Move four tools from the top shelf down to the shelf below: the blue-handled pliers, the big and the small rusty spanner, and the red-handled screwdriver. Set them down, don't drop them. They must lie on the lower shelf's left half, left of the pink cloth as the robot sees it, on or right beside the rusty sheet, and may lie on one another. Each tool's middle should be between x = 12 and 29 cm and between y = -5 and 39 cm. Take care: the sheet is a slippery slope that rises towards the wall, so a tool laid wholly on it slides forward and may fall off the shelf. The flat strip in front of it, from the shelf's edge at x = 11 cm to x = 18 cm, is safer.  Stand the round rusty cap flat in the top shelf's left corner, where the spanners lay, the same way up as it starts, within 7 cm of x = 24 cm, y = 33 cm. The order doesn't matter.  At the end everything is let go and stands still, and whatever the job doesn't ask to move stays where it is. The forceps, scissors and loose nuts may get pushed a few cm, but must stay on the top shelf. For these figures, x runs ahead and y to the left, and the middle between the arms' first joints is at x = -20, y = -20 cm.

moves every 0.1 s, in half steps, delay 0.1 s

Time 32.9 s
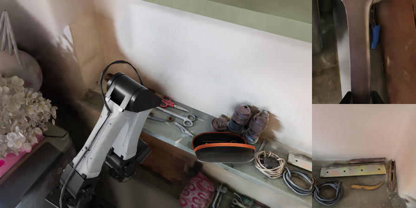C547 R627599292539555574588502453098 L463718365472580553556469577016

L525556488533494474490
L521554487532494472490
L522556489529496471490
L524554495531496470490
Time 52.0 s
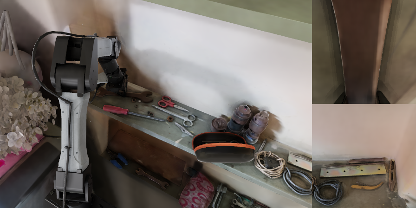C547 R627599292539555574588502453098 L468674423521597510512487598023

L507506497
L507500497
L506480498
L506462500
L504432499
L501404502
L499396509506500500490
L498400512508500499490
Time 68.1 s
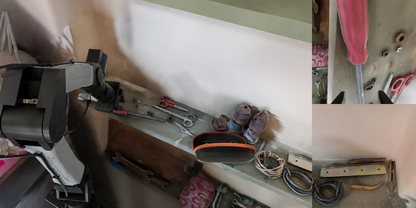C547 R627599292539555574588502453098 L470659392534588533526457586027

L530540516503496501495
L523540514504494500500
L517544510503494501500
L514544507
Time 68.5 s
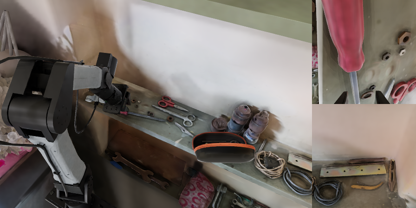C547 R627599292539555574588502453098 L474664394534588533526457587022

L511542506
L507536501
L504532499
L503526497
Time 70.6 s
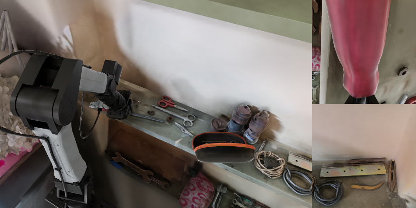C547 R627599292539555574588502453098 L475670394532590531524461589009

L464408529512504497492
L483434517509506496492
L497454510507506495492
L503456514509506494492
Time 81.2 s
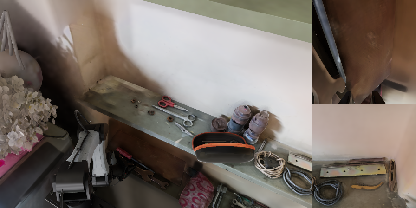C547 R627599292539555574588502453098 L476769393575543550533410529017

L519412451545534499500
L518410443543534500500
L517408439544536502500
L513402435543536504500
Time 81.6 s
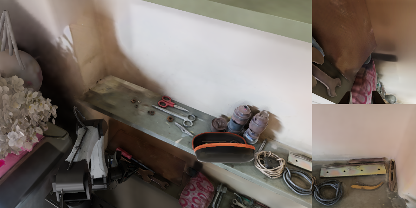C547 R627599292539555574588502453098 L479758383582537544536407510017

L510396429542534509500
L509382425543536511500
L510374423542536513500
L510366429540538514508
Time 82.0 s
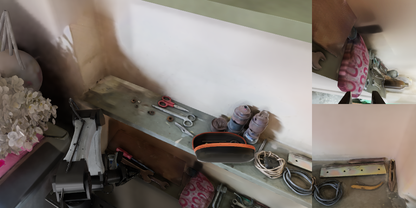C547 R627599292539555574588502453098 L481743371586536535542410491017

L511362435536538516508
L515360445532538515510
L517360450526540517505
L524362458523540519507
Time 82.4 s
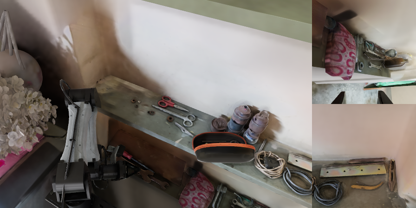C547 R627599292539555574588502453098 L482720363588540526547417469027

L529366458518538523505
L534374456512534525508
L536382449508532525506
L541390445506528526508
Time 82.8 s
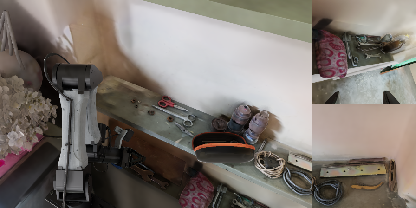C547 R627599292539555574588502453098 L489694361587546516546432443036

L541398441502524527505
L546406443503522529507
L546416449501520530505
L550432474500516528507
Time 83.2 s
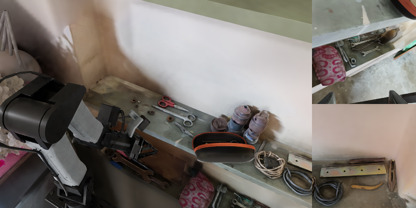C547 R627599292539555574588502453098 L499671356585552509539450422045

L551444497502514527505
L550462512504512526508
L550470523509510522506
L554480532512510519507
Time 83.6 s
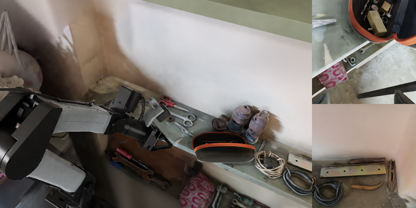C547 R627599292539555574588502453098 L511659356580560504533461414054

L557484540515512516505
L562484546520514512508
L565480549523514508505
L568484551523516508506
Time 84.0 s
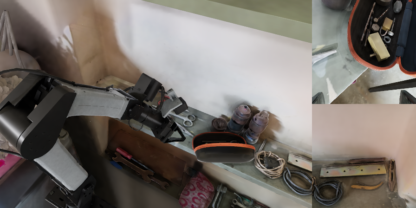C547 R627599292539555574588502453098 L521655361576565502528471409063

L570486552523516508500
L571490554525516507500
L568492551524514506500
L545496536517510504500
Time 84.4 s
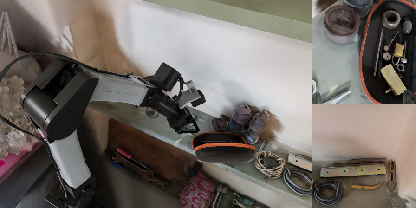C547 R627599292539555574588502453098 L533653369573568503520483404067

L539498534515508505500
L539498532513508506500
L544498534512510504500
L532498526510508503500
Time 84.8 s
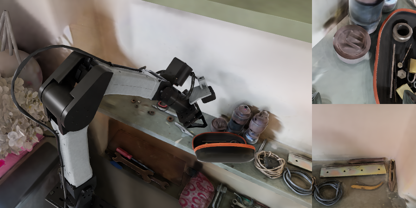C547 R627599292539555574588502453098 L540652374572569505515491402067

L523500521507506501500
L522500517505504502500
L525500518505504502500
L524500516505504502500
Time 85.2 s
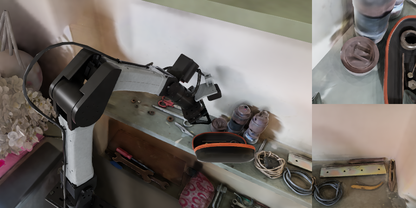C547 R627599292539555574588502453098 L544652377571570505512495401067

L521500515
L516500513
L516500513502502499500
L516500513504502500500
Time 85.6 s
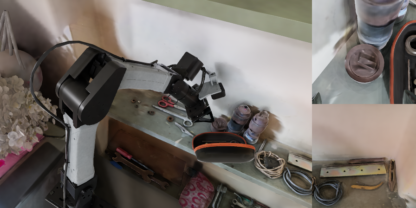C547 R627599292539555574588502453098 L546652378571571505510498401067

L516500513
L513502510
L509502507
L507502506
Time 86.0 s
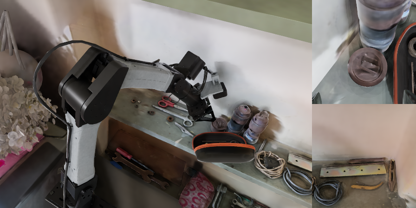C547 R627599292539555574588502453098 L547652379570571506509500400067

L507502506
L509502505
L507500506
L506498504
L503496503
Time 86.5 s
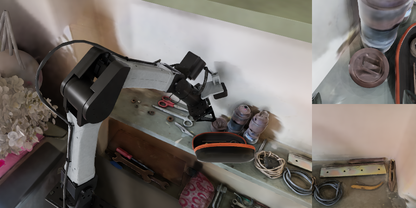C547 R627599292539555574588502453098 L548652380570571506509500400067

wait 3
L504500500499504498500
L506502500500506500500
L510510498498514501500
L513516495499520503500
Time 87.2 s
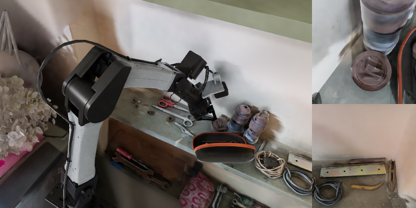C547 R627599292539555574588502453098 L549652381570571506508500400067

L516526491497526503500
L514532488497530503500
L514538486496526501500
L513540484496524501500
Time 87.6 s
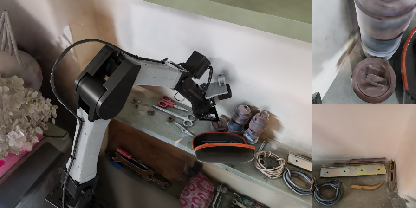C547 R627599292539555574588502453098 L553656381570572499498501400067

L513540484496516500500
L514534486497512499500
L512520487497508497500
L513516488499508496500
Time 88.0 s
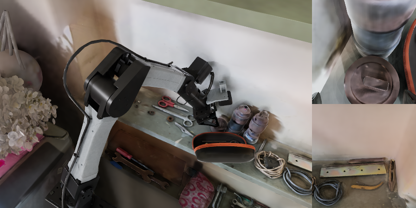C547 R627599292539555574588502453098 L555662381568573494492499400067

L512516491499506496500
L510516492499506496500
L509518490
L508520493
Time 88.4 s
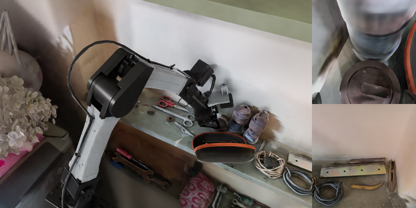C547 R627599292539555574588502453098 L556664380569572494491500400067

L506522493
L504526494
L502528495
L500528494
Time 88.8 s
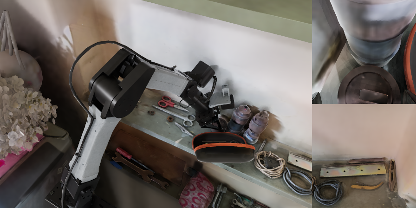C547 R627599292539555574588502453098 L557665380569572494490501400067

L500500500500500500500
hold
hold
hold
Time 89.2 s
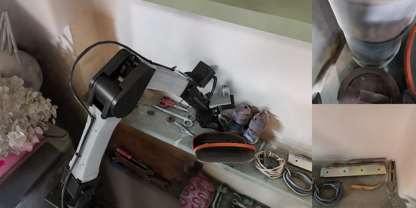C547 R627599292539555574588502453098 L557665380569572494490501400067

L495500498
L490500497
L488504496
L488506496
L488510496
L489514494
L489518494
L491522495
L492524497
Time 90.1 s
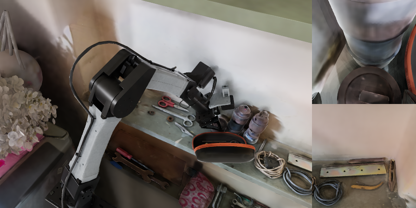C547 R627599292539555574588502453098 L557665380570571494490501400067

L492526497
L491528495
L489526494
L489524494
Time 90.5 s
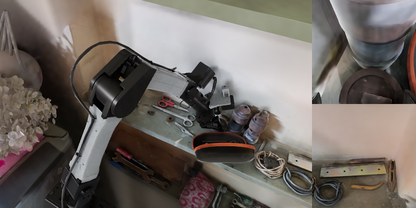C547 R627599292539555574588502453098 L558665380570571495490502401067

L489524494
L489524494
L489524494
L489524494
L487524494496498506500
L485524495497498508500
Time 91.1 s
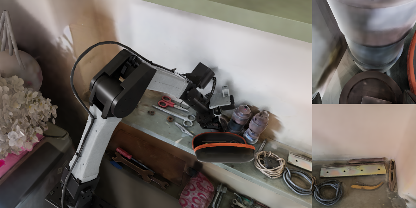C547 R627599292539555574588502453098 L558665380572569494490503401067

L484524493495498509500
L486524493495498509500
L486524493495498509500
L486524493496498510500
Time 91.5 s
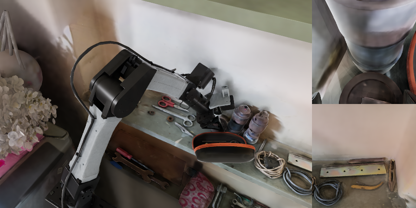C547 R627599292539555574588502453098 L559665380573568494489503401067

L483506494496498510500
L481490497496498510500
L471490498497498508500
L462490496497500508500
L459494495497500508500
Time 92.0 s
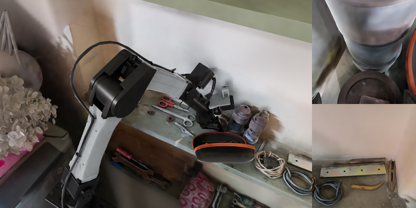C547 R627599292539555574588502453098 L557667379571570493490501401067

L467482503
L494462511507502491500
L508458514511504485500
L513460512509504486500
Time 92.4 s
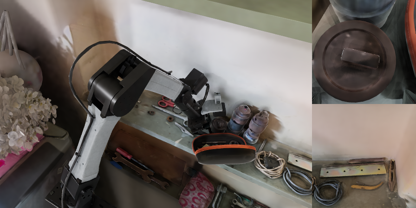C547 R627599292539555574588502453098 L550673378565576491491496400067

L518464512509502486500
L526464511507502486500
L530464510506502489500
L530464510506502489500
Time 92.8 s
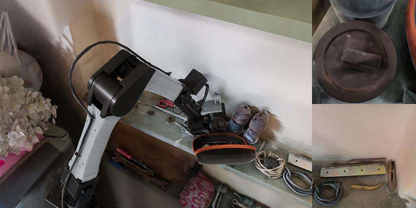C547 R627599292539555574588502453098 L550673378566575492490498400067

L533464513506500489500
L540464514506500489500
L538464513506500489500
L539464510504500488500
L536464509504500488500
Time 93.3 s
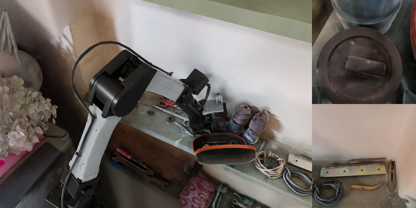C547 R627599292539555574588502453098 L552673378566575493491499400067

L536464509504502488500
L533464508504502488500
L529464508504502490500
L526464507503502490500
